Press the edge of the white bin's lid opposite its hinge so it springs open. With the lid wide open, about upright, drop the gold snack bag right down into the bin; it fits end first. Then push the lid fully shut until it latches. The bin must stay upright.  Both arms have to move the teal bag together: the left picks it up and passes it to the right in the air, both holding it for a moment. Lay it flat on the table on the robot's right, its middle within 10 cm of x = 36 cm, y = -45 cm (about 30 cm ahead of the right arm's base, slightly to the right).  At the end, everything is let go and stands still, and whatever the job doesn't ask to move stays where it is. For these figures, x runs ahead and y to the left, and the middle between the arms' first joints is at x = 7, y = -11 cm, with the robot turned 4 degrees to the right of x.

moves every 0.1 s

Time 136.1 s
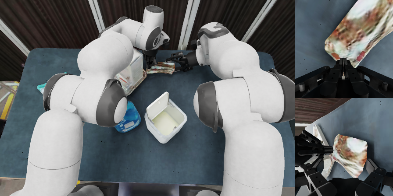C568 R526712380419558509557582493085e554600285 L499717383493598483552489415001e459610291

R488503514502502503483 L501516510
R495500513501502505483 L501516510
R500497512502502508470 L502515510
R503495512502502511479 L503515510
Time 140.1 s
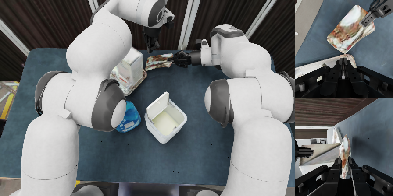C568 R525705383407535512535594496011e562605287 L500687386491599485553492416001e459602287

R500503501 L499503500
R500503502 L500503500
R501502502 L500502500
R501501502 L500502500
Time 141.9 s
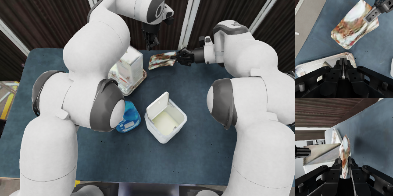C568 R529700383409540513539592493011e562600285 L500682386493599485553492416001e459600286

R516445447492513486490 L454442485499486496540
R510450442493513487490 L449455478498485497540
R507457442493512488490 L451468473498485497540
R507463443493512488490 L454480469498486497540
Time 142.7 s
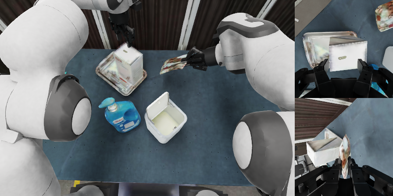C568 R538676362428565525559575470011e558567253 L473664381504599484571486431059e445581275

R508465450494511490490 L456495467501489498526
R504474460496508493490 L469496473501492498517
R504474459496508493490 L469496473501492498508
R505475458495508492490 L468496473501493498500
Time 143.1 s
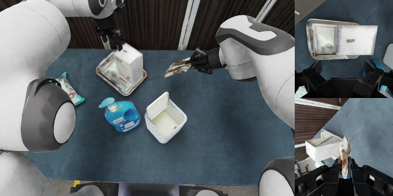C568 R541667353438573527562568461011e561560236 L460664375507599485577485438085e440574269

R506473455494509490490 L463496472501492498500
R502478464496507493490 L471496477501494498500
R500476462497508493490 L469496476501494498500
R501476460496509492490 L468496476501493497500
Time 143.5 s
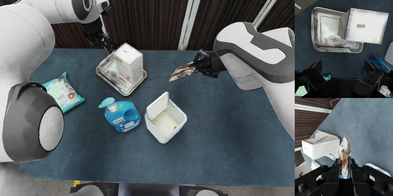C568 R543660344447580527565560453011e564557222 L450664370510598485581483444085e437570264

R503475455495510490490 L464496474501492497500
R502480463497508492490 L472496478501494498500
R502479461497508492490 L470496478501494498500
R503480459497508492490 L469496477502493497500
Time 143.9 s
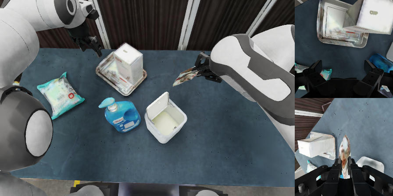C568 R544652334458586527566550444011e565557207 L438664365514598486585481451085e434567259

R503479455495509490490 L465496476502491497500
R501484463496507493490 L473496479502493497500
R497486460496506494490 L471496479501492497500
R495488458496506494490 L470497478501491497500
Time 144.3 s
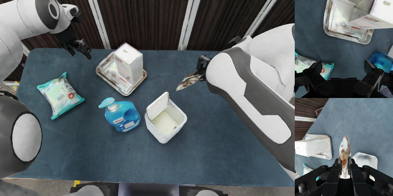C568 R544646326467590527566543438011e564559194 L427664361518598488589479459085e431565255

R493489454495507492490 L465497477501489496500
R494493462496505494490 L474498481502492497500
R490494461497505494490 L471497481502491497500
R488497460497505494490 L470497481502489497500
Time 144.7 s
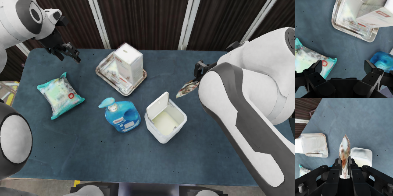C568 R541643318473593526565538434011e562561185 L417664357521597490592476468085e429564252

R484498456496506494490 L466497479502487496500
R488500463497504495490 L475497482501490497500
R485501462497504495490 L472498481501489497500
R483503461497504496490 L471498482501488496500
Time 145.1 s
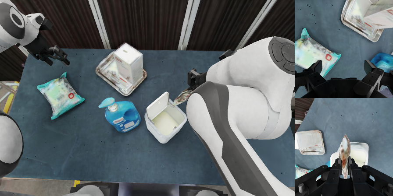C568 R535641308479595524563532430011e560565175 L406664352526596493594473480085e426563249

R478504458497504495490 L467498481501486496500
R483504466498503496490 L475498484501489497500
R480504464498503496490 L473498483501489497500
R478504462498503497490 L472497483502488496500
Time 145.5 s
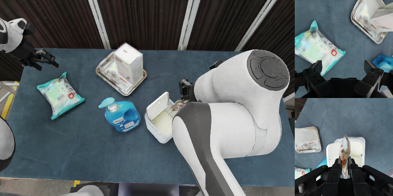C568 R529641300483596523562528427011e559570168 L395665348530595497595469492085e424563248

R473505457498503496490 L467498482502486496500
R478505465498502497490 L475497485501489497500
R486504475 L473498484501489497500
R495504484 L473498484501488496500
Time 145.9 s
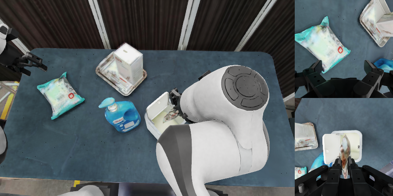C568 R523641293488597523562525426011e560574162 L384665344534594502594466504085e421563247

R499505490 L470498483501487496500
R499506492 L476498485500489496500
R499506492 L478498487500490497500
R499504493 L484499490500492497500
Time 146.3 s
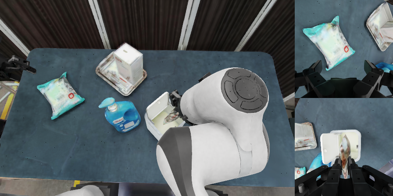C568 R523642292488597522562525425011e560574161 L375665340536593507592464514085e419563246

R498502495 L487499491499493497500
R498500497 L489500492499493497500
R498500498 L491500493499494497500
L494501494499495497500
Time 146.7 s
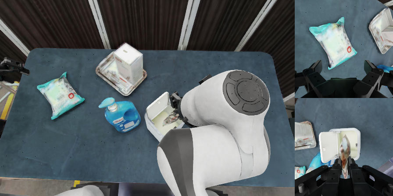C568 R523642290487597521561525425011e560575160 L369665337537592511590462520085e418563245

L495501495498496497500
L496501496498496497500
Re495501499 L496501496498496497500
Re495501499 L496501497498496497500
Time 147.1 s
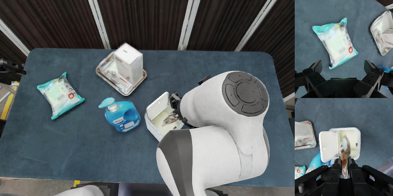C568 R522643290487597521561525425011e560575160 L367665336537592512589461523085e417563245

L498500498498497498500
R502499502 L501499499498498498500
R503499502 L503499500498499498500
R502499502 L504499501
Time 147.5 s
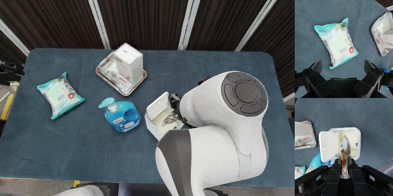C568 R522643290487597521561525425011e559575160 L365665336537592513588460524085e417563245

L504499501
L504499501
L503499501
L502499502
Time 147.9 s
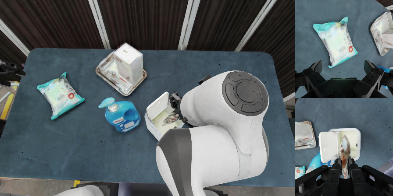C568 R523643290487597521561525425011e559575160 L366665335539591512588460525085e417563245

L501499502
L500499502
hold
hold
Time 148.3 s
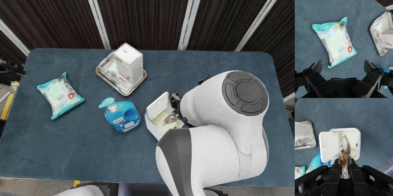C568 R523643290487597521561525425011e559576160 L367665336539591512588459526085e417563245

hold
hold
hold
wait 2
R500510502 L496514504502499495500
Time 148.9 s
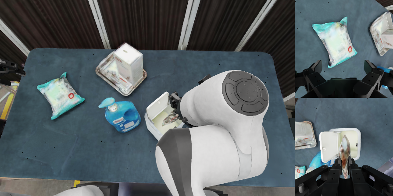C568 R522642290487597521561525425011e559575160 L366665336539591512587459526085e416564246

R499520503 L492527509504497490500
R499523504 L490531510505497489500
R498532506 L486539513505497487500
R497537508 L484542516506497486500
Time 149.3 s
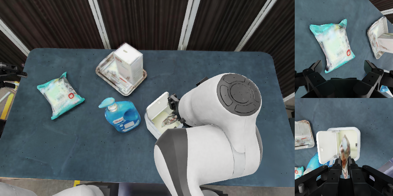C568 R522647290487597520561524425011e558574162 L365673338549585517580448529085e412567252

R497534508 L486535516506497488500
R497537507 L485537517507497488500
R496539507 L485539518507497487500
R495534506 L487532516507498488500
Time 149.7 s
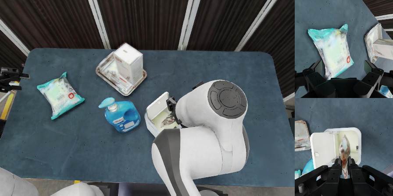C568 R522655292487597520561524424011e557572165 L362683341558578524572437529085e405574259

R494537506 L485536517507497487500
R493539506 L483539518507497486500
R494534505 L485533516506497488500
R494537505 L484537517507497488500
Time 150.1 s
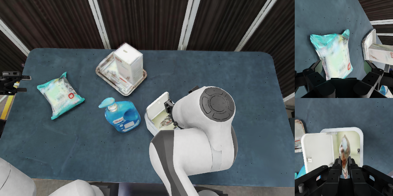C568 R521665294487597520561524424011e556567172 L358694345568566531560425529085e395585265

R494539505 L483540518507496487500
R494534505 L485534517507497489500
R495526503501499501524 L488525512505499493500
R495516501501499501524 L492514508503500497500
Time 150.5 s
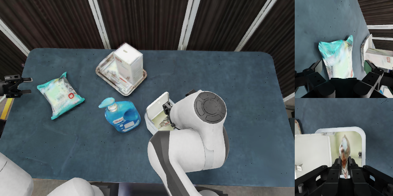C568 R520673295487597520561524424016e556564178 L355704348574557537549418528085e387595268

R496508501502499501522e497498506 L495504507
R497504500502499500513e497500501 L497498506
R498488500502499500505 L498497504
R500473501 L498499502
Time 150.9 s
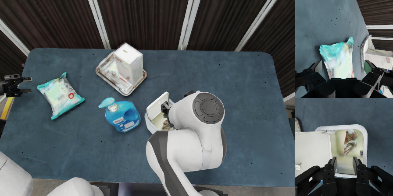C568 R519673295486597520561524425034e555564179 L354704349574556537549417526085e386597269

R501467501
R500460504499500498466
R500460506497499496466 L500502500
R501463508495499495470 L500502500
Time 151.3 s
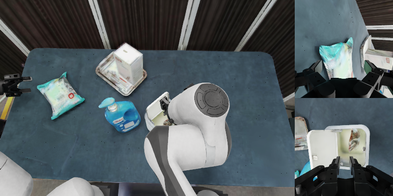C568 R517663296486597520562524426016e554566174 L354703350574556537549417526085e386598269

R502475507495501495479 L500502499
R501482509494501495489 L500502499
R500488509493501494500
R499490510492501493500
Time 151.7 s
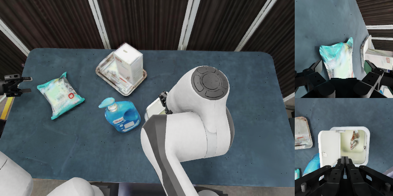C568 R517656297489598516564519426001e553566175 L354704350574556537549417526085e386598269

R498492511492501494500
R498493511493502494499
R499495511494502494499
R499495510494502494499
